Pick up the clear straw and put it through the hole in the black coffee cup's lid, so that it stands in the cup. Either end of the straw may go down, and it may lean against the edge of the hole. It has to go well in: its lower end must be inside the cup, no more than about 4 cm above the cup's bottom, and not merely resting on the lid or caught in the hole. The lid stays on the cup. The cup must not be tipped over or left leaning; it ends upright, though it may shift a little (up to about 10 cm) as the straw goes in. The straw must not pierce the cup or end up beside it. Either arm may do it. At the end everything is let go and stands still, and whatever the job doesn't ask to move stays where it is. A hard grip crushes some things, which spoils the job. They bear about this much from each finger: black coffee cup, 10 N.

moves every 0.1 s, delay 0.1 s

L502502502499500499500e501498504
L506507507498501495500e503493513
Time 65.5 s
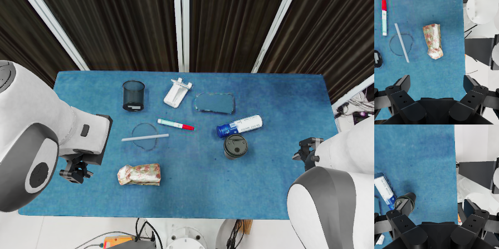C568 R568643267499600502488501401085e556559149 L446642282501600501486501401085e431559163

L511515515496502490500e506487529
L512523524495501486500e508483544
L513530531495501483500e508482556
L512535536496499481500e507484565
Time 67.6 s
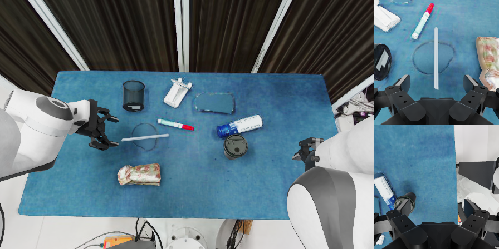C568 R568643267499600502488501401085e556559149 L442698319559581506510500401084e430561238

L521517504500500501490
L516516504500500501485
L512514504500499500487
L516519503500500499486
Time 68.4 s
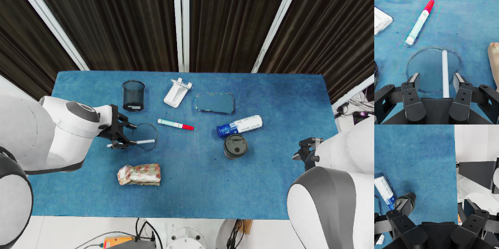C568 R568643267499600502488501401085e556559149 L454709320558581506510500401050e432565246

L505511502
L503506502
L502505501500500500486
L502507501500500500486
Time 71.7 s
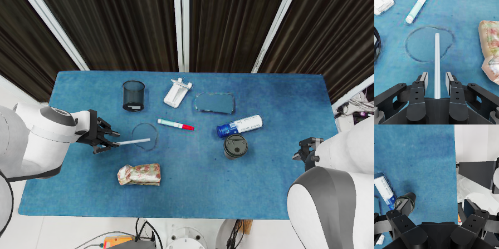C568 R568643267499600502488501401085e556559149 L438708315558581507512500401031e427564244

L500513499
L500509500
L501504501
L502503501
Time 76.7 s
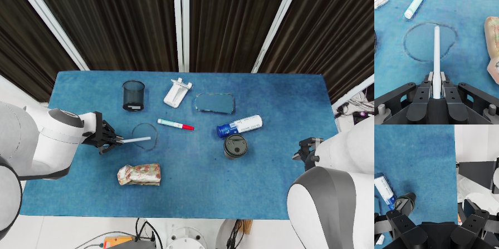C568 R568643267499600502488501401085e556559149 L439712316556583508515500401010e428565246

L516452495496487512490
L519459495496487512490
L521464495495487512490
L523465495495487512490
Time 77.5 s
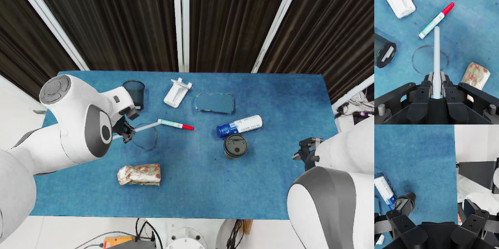C568 R568643267499600502488501401085e556559149 L459679313519598511552500415010e438552211

L528476495492487511490
L528478495491486511490
L528481496491487510490
L528482497491488509490
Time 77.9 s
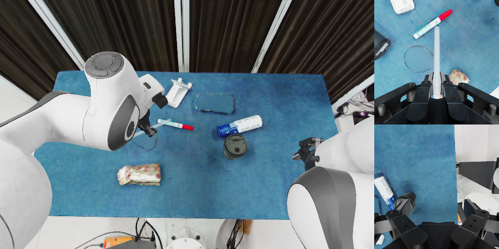C568 R568643267499600502488501401085e556559149 L471670311505600503566499425010e441551208

L517489498495492506490
L517489498494492506490
L521488496492488508490
L521488498493492507490
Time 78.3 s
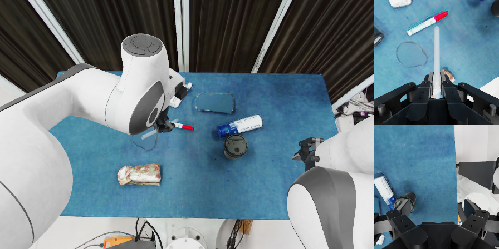C568 R568643267499600502488501401085e556559149 L482665309495600492578498437010e443552214

L522489499494492506490
L519491496492488506490
L520490498493492505490
L523490499493492505490
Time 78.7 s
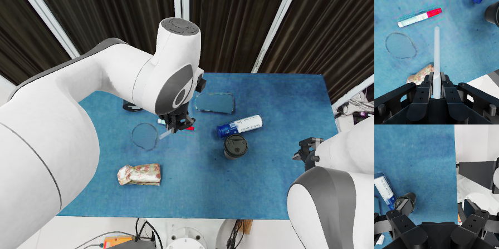C568 R568643267499600502488501401085e556559149 L494662308490597480585498448010e446555223

L521491496492489506490
L520492498493492505490
L523492499493492504490
L523492496491489505490
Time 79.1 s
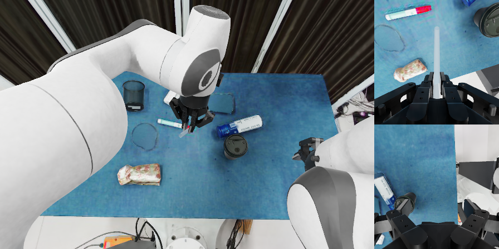C568 R568643267499600502488501401085e556559149 L504659307487594469591499458010e449559233

L520492498492492504490
L523494499492492504490
L523493497491488504490
L520493498493492503490
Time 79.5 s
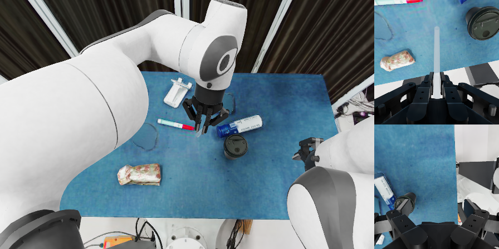C568 R568643267499600502488501401085e556559149 L515658305488589456596499472010e453565242

L522496499493492503490
L524495497490489503490
L519495499492492502490
L520498500492492502490
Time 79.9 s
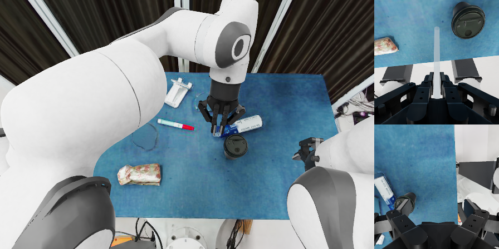C568 R568643267499600502488501401085e556559149 L526658303493582443599498485010e458573251

L523495496491489502490
L519495498492492501490
L515500500494494501490
L514496499494493501490
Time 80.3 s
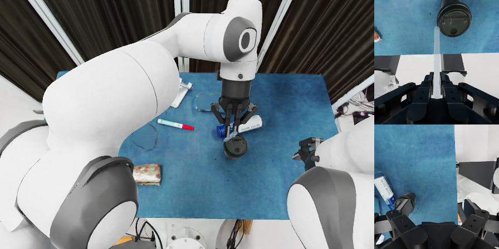C568 R568643267499600502488501401085e556559149 L535658302499575434600498497010e462581258

L515496499494494501490
L511499500496495502490
L506497500497496501490
L503495499498497501490
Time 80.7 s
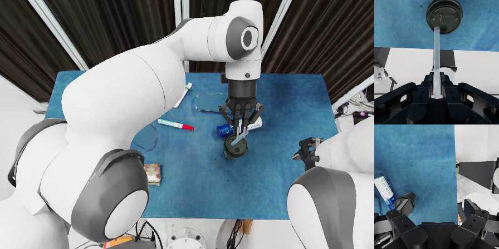C568 R568643267499600502488501401085e556559149 L542659301504570429600499505010e464586261

L503497500498497501490
L504498499497498501490
L505498500497497500490
L504497500497497501490
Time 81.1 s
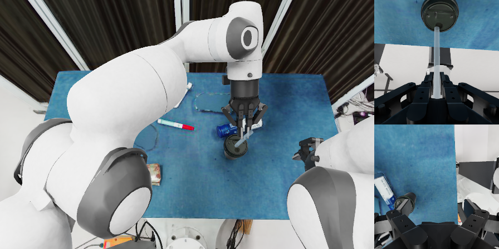C568 R568643267499600502488501401085e556559149 L544659301507568427600499508010e465588262

L503497500498497501490
L500497500
L498496500
L497496501
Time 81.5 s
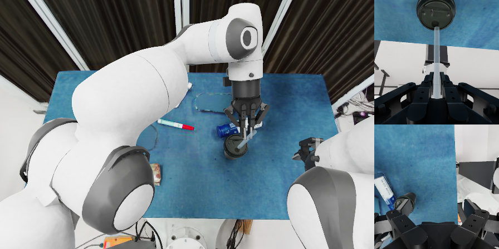C568 R568643267499600502488501401085e556559149 L547659301510565425599499512010e466590263

L497496501
L497497500
L498499500
hold
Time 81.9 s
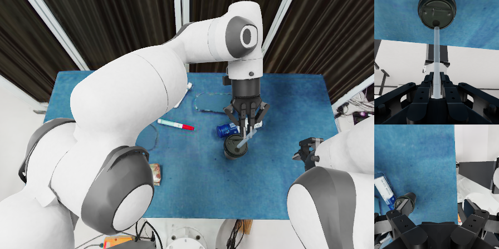C568 R568643267499600502488501401085e556559149 L546658301509565425599499512010e465589262

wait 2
L499505501
L499510501
L501513499
L502511498
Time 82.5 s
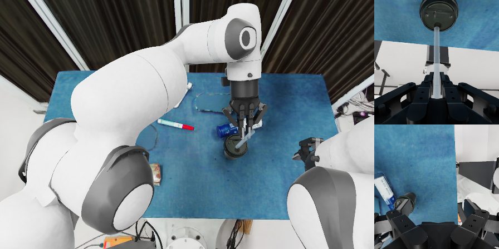C568 R568643267499600502488501401085e556559149 L545661301509565425599500512010e465589263

L502505498
L501504499
L500505498
L501507497
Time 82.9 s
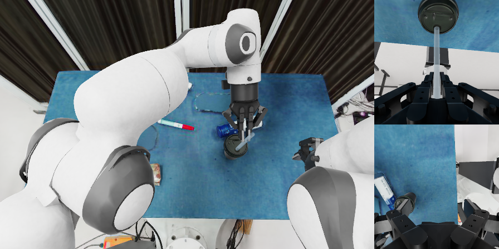C568 R568643267499600502488501401085e556559149 L546663300509565425599500512010e465590263

L501507499
L501506501
L500504501
L501502501
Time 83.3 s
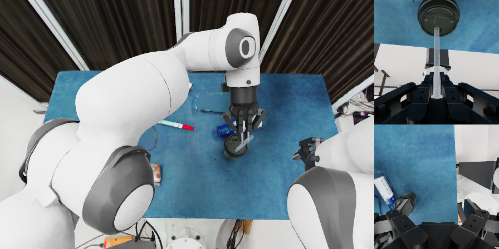C568 R568643267499600502488501401085e556559149 L546665299509565425599500512010e466590263

hold
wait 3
L501512502
L501524503
L500530503
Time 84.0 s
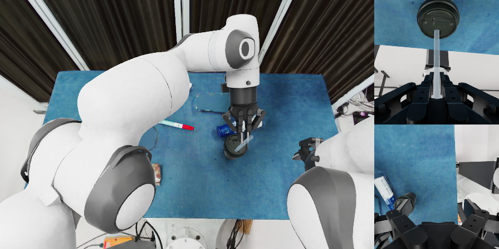C568 R568643267499600502488501401085e556559149 L546668300509565425599500512010e466591263

L500525503
L500517503
L500514502
L500509501
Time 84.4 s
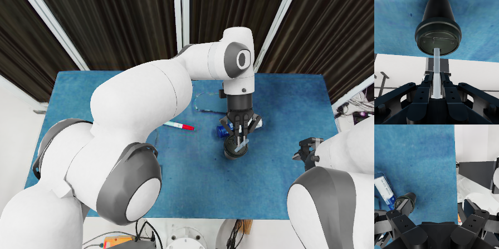C568 R568643267499600502488501401085e556559149 L546678301509565425599500512010e467595265

L500507501
L500506501
L500509501
L500509501
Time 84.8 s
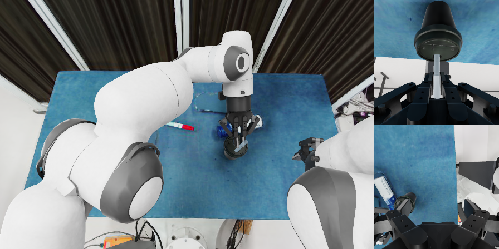C568 R568643267499600502488501401085e556559149 L546682301509565425599500512010e468596266

L500507501
L500506501
L501506501
L501504501
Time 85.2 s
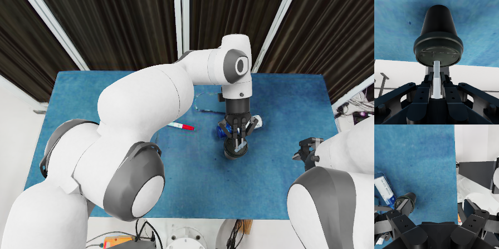C568 R568643267499600502488501401085e556559149 L546685301509565425599500512010e468598266

hold
hold
hold
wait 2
L499499500500500500524
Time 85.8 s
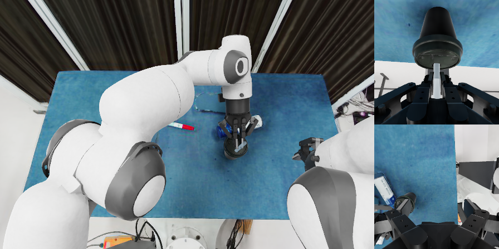C568 R568643267499600502488501401085e556559149 L546685301509565425599500512010e468598266

L499499500500500500524
L500499500500500500524
L500500499500500500515
L500500499500500500507
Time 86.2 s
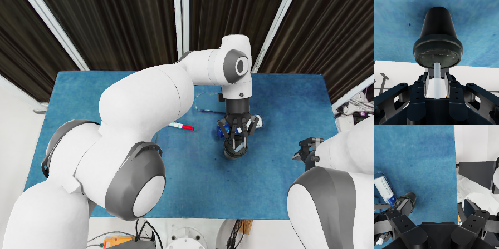C568 R568643267499600502488501401085e556559149 L546685301509565425599500512031e468598266

hold
hold
hold
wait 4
L499496508500500500540
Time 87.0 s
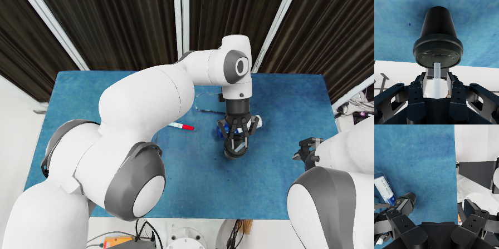C568 R568643267499600502488501401085e556559149 L546685301509565425599500512035e468598266

L498493517500500500540
L496484529500501500540
L495479534499501500539
L496472533500500501530
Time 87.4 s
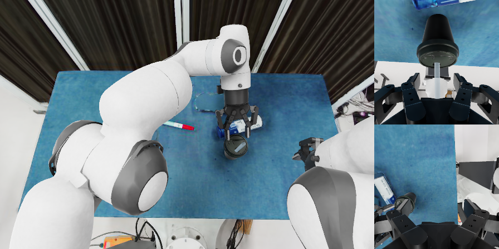C568 R568643267499600502488501401085e556559149 L545680309510566425599499512059e469605268

L499474526500500501522
L499481516500501501514
L500493507500501501505
L499499503
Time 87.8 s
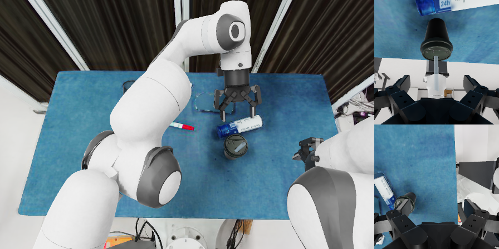C568 R568643267499600502488501401085e556559149 L544672318510566425599499512085e474622271

hold
hold
hold
hold
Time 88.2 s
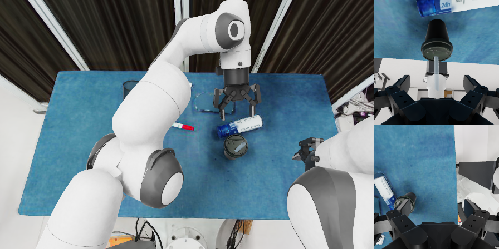C568 R568643267499600502488501401085e556559149 L544671319510566426599499512085e475625271

hold
hold
hold
hold
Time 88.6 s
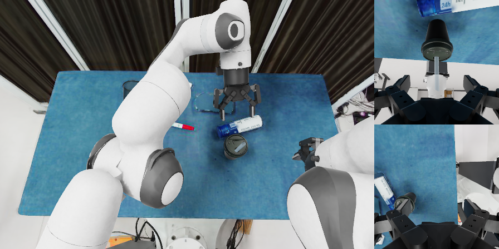C568 R568643267499600502488501401085e556559149 L544671319510566426599499512085e475625271

hold
hold
hold
hold
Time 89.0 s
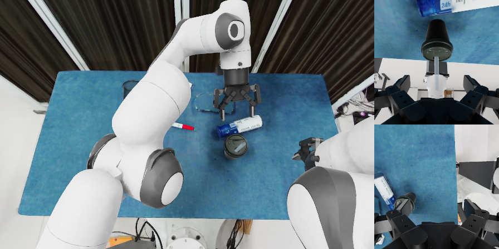C568 R568643267499600502488501401085e556559149 L544671319510566426599499512085e475625271

hold
hold
hold
hold
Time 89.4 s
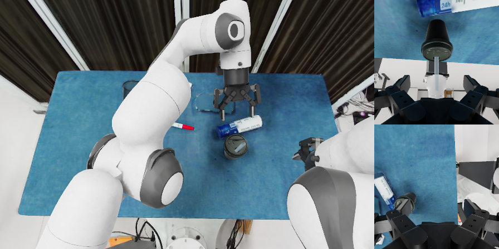C568 R568643267499600502488501401085e556559149 L544671319510566426599499512085e475625271

done
